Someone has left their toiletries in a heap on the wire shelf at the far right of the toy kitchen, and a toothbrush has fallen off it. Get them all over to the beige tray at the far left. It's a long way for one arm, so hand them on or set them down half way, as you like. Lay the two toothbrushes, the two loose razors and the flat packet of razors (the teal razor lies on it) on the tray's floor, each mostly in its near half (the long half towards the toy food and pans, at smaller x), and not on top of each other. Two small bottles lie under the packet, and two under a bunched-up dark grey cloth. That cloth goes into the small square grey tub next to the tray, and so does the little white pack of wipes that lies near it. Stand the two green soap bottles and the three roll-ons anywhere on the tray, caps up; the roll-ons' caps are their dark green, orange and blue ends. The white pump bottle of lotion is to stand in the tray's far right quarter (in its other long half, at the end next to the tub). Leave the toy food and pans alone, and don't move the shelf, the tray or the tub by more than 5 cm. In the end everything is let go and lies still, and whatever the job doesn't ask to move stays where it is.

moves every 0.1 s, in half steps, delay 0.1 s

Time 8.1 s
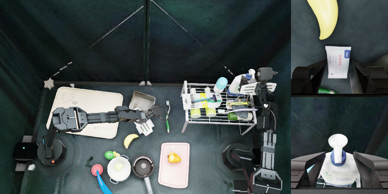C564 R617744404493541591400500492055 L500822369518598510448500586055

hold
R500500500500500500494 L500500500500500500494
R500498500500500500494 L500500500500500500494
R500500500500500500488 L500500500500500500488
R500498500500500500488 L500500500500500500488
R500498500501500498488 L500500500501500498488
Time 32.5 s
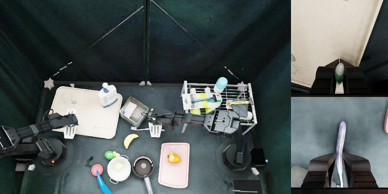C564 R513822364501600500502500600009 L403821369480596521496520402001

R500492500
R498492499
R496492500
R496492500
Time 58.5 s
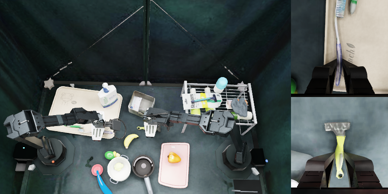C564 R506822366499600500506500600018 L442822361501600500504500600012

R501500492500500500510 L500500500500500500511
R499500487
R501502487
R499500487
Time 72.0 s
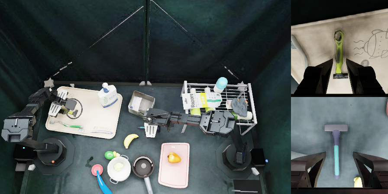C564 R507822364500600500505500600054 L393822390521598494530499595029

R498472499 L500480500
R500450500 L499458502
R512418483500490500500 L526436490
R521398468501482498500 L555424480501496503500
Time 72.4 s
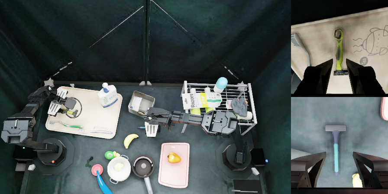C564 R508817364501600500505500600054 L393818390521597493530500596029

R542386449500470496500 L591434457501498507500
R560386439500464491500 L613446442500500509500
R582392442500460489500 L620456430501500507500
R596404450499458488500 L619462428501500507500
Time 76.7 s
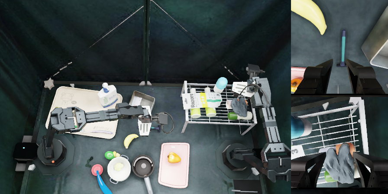C564 R616768388505598521402500522054 L506812364522597500504499600029

R499532502 L511548514
R500526500 L507542510
R500524500 L506538507
R501518498 L504536506
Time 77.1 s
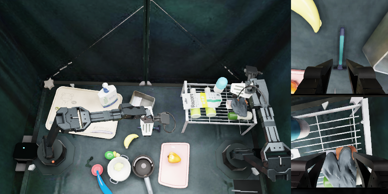C564 R615772389505598521402500521054 L508817365523597500502500600029

R501510498 L504536506
R502506496 L502532505
R502506496 L500526504
R502506496 L498520505
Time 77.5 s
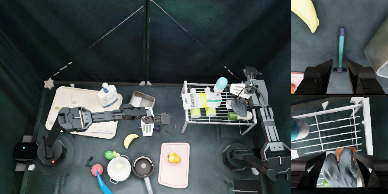C564 R615773389505598521402500521054 L509820366523597500501500600029

R502504496 L498518505
R499504497 L498518505
L498514505
L500506504
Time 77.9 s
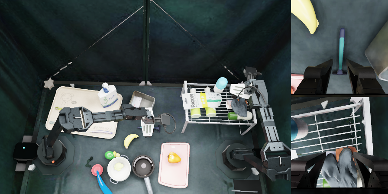C564 R616774389505598520402501522054 L508822366522598500501500600029

L500504504
hold
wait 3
R500498500502502501494 L500500500500500500494
R500500500500502500494 L500500500500500500494
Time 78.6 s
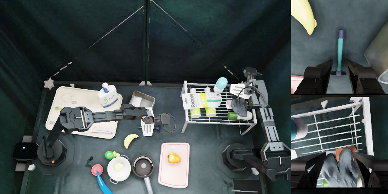C564 R616774388505598520403500522053 L508822366521598500501500600028

R500500500500500500488 L500500500500500500488
R500498500500500500488 L501500498500500500488
R500500500500500500488 L500500500500500500489
R500498500502500501494 L500500500500500500492
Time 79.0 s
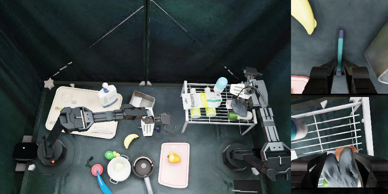C564 R616774388505598520403500523050 L508822366521598500501500600013

R500500500500500500494 L500500500500500500493
R500500500500500500494 L500500500500500500495
R500500500500500500504 L500500500500500500495
L500500500500500500495
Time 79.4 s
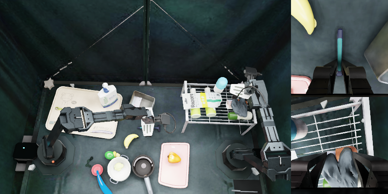C564 R616774388505598520403500523050 L508822366521598500501500600007

L500500500500500500504
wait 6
R499480502 L496482498
R497460501 L494464499
R486424507 L461448498501504498500
R474398510 L433434499502506496500
R441386511503496499500 L393440499503508497500
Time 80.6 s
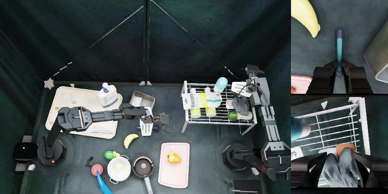C564 R615767388505598519403501524050 L505819366520598499502501600007

R416382511503492499500 L368456497503508499500
R384406515502476501500 L356470496503510499500
R368428516500464500500 L353476497501510498500
R358456521498452499500 L351482500501508498500
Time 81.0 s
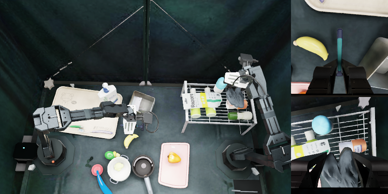C564 R600750390504598519401501516050 L483811365520598499508499600007

R351472522498446499500 L350486504503508499500
R349482521500442500500 L348492508503508499500
R349484516499442502500 L349498510503508499500
R348488514501442503500 L349506515
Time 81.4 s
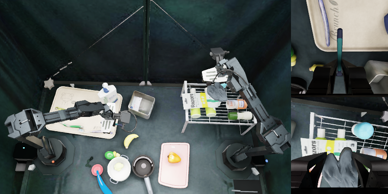C564 R574746394499598518401502484050 L458808367522598500514497599007

R346494513501442503500 L350514517499504502500
R345500510503440503500 L352520518497504501500
R346502507503440503500 L353524521497504503500
R350512504505444504500 L356524524496502505500
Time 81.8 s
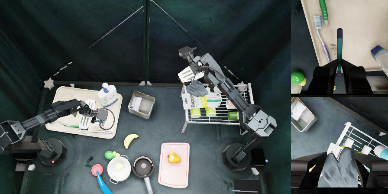C564 R547748398493599515413501451050 L433808371524597501519494598007

R351520500506448507500 L355522526493502506500
R360538500504458506500 L366520522491502505500
R365552500504464506500 L374518519491500505500
R374566499504472506500 L392520507490502502500
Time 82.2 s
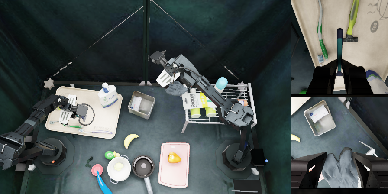C564 R522756399489598513430501428050 L408809378522598501522494597007

R379570497503476508500 L405520502488502501500
R388578497503480508500 L435536493488502501500
R395580495504482506500 L460546491489500500500
R411578498504486506500 L483548488492502499500
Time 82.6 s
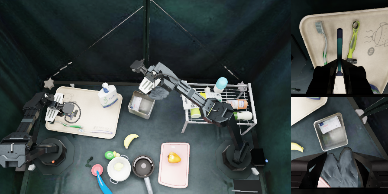C564 R503774400487598511440501420050 L393811381520598499523496597007

R426570500504488506500 L496546485492500499500
R444556504503492508500 L500540485492500499500
R454546506503494508500 L502538486492500499500
R465528504504496506500 L503538484492500499500
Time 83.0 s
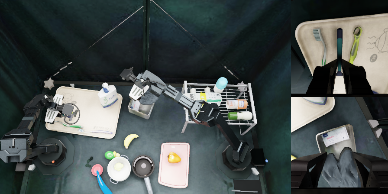C564 R492791402487599510443501418050 L391816381520598500523496597007

R471514502504496506500 L503538484492500499500
R477492497505496509500 L503530484492502499500
R483476495505496509500 L501520483492502499500
R488470493504496506500 L502516481490500498500
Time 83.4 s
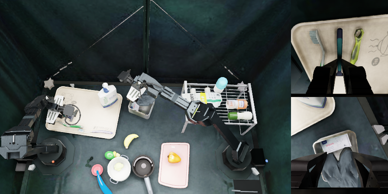C564 R489798403486598511444501417050 L391819382520598500523495597007

R491472490502496505500 L502516481490500498500
R491470492504496506500 L504514482492500499500
R491470492504496506500 L504514482492500499500
R492470492502498505500 L503512484494500499500
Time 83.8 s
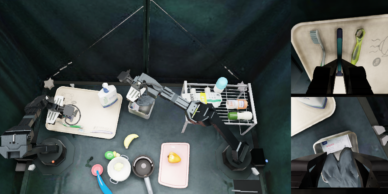C564 R488798403486598511444501417050 L391820381521598499523497597007

R496472494 L502508490
R498474499 L502504496
R497478501
R497486501
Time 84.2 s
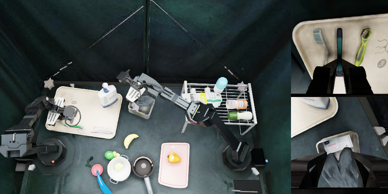C564 R487796402484598511445501417050 L391821379521598496523499597007

R500494500
hold
hold
hold
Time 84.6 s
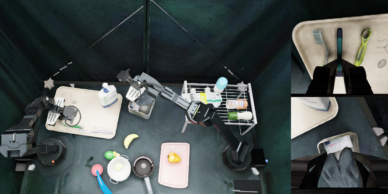C564 R487794402483598512445501417050 L391821379521598496523499597007

hold
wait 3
R496506500502496505500 L500498500500502500514
R490510502505492509500 L500498500500500500513
R487516501508484517500 L500500500500500500509
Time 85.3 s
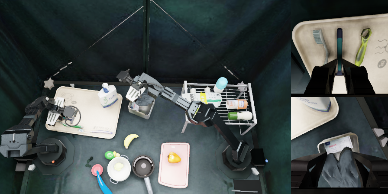C564 R487795402481597512446500416050 L391821379521598496523499597015

R485520500510480522500
R489524500514480528500 L497478501
R496530500514482528500 L497458501
R503540503512488523500 L518436508509508500500
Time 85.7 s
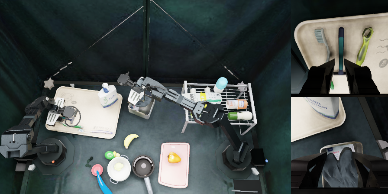C564 R483798401466593516457500410050 L391820378521598495523500597019

R507550503509494515500 L543424512518516499500
R510548507503500508500 L585432511528530495500
R509540508 L614446509536538492500
R509532510 L631452510542542490500
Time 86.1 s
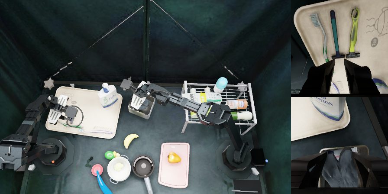C564 R483804400457588519461501408050 L401810378522598502535491593019

R509532510 L635452511542542490500
R509534510 L626452512540538489500
R509538508 L618454510540536489500
R511542509 L603460508535530489500
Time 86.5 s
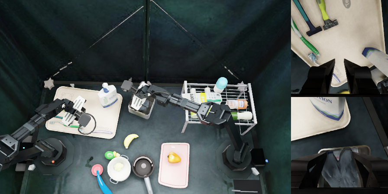C564 R483806400455587519461501408050 L423804378529594517556470577019

R511544509 L593462508531526490500
R509540508 L577468508523520493500
R511538509498502495500 L566472509520516494500
R511538509496502494500 L540478509513508495500
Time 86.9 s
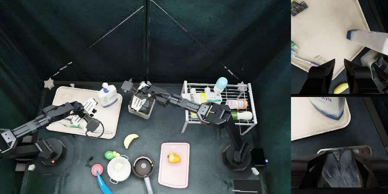C564 R483807400454587520461501408050 L437800378535590526566456561019

R511536509496502494500 L522482510509504495500
R512536507496500494500 L510486511504498495500
R511536509498500495500 L510484511504498495500
R508528506 L509486510502498495500
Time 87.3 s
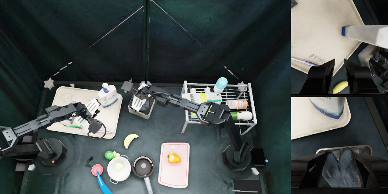C564 R483809401455587519461501408050 L440800378537589528568454557019

R505516502 L509486510
R502510501 L506490507
R502504501 L502494505
L500496504
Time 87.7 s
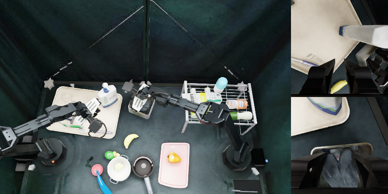C564 R484812401457588519461501408050 L441798379538588529567452557019

L500498504
hold
hold
hold
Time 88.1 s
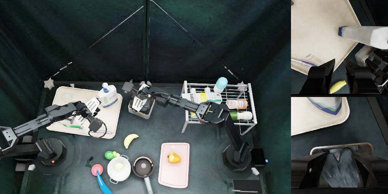C564 R484812401457588519461501408050 L441798379539588529567452557019

hold
R500498500500500500514 L501500498500500500506
R500498500500500500505 L501500498500500500506
hold
hold
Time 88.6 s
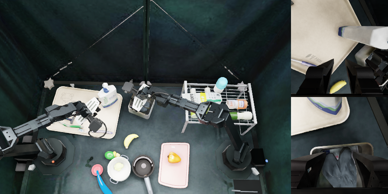C564 R484812401457588519461501408054 L441798379539588529567452557025

hold
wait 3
R500476500
R503454499
R515418496500504500500
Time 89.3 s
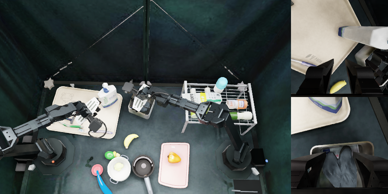C564 R485812401458589518461500408054 L441798379538588529567452557025

R527380494502508505500
R551362488503512508500
R574364480502516505500
R599384474501520503500 L521496503504502495500
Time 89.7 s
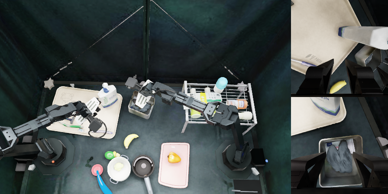C564 R491795399458589520458500409054 L441798379538588529567452557025

R611400472499522502500 L540492502506504492500
R621412474499522502500 L577484503510508482500
R626422481499524502500 L601478505514512478500
R630432494500526500500 L624472506518516473500
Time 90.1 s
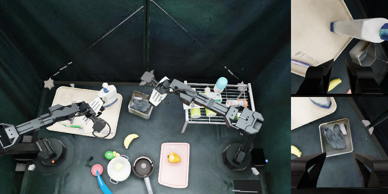C564 R510778394460588524447499415054 L450796380545583532564445553025

R632438503498528499500 L637470506520516469500
R632442517499530497500 L644466506519518467500
R632444527499530497500 L644464506520518465500
R630448527499530497500 L643464508521518463500
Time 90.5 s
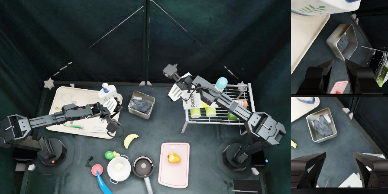C564 R534765396464588531433499425054 L473791381563570535557428540025

R631450525499530497500 L644462504521520461500
R631452516497532497500 L643460504520524461500
R632454512498532495500 L643456504520524459500
R632462508496532494500 L641456503518526458500
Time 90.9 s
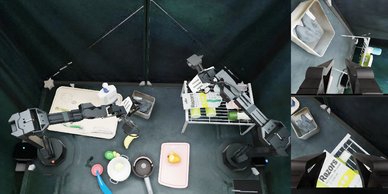C564 R557754400471588537420499440054 L498786383580549534543413524025

R634468509496532494500 L639454502517528457500
R625484509492530494500 L626454501515528461500
R614500509490530493500 L614456500516526463500
R590522509489526495500 L592458503514522469500
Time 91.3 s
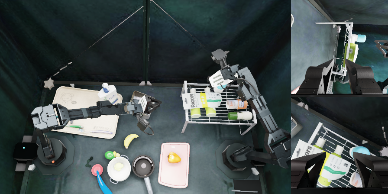C564 R581748401482590540410501457054 L522781383594526523524404510025

R571542507486520496500 L580458502510520472500
R548550506486514498500 L561462505509516475500
R534550506487510499500 L547468508507512479500
R515536505492506499500 L524474510504506486500
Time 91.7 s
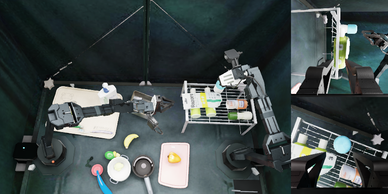C564 R594753401488592537405500468054 L536777382599511512511401503025

R505524504 L508476512503502493500
R498514504 L499480508
R498512504 L496478509
R498510505 L496480509
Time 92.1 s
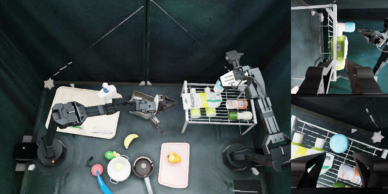C564 R596755401489593536405500470054 L539777382599508509508400501025

R498512505 L496480509
R498510505 L496482509
R498510504 L497484503
R497506501 L497484501
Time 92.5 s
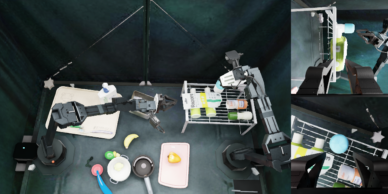C564 R596756402489593535405500470054 L539776383599508510508400501025

R499504502 L498486499
L498486499
L498486499
L500490500
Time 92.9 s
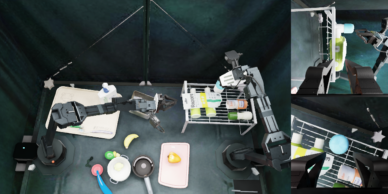C564 R595756402489593535405500470054 L539775383599507510507400501025

L500494500
hold
hold
hold
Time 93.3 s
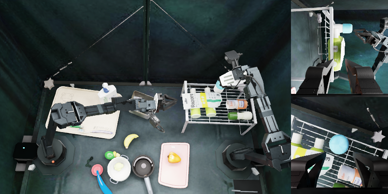C564 R595757402489593534405500470054 L539774383599506510506400501025

hold
R497516507 L520498500501502498500
R493532516504502500500 L539496500502504496500
R489548519 L553508499501506498500
R487552520 L558526497
R489542515 L548532495
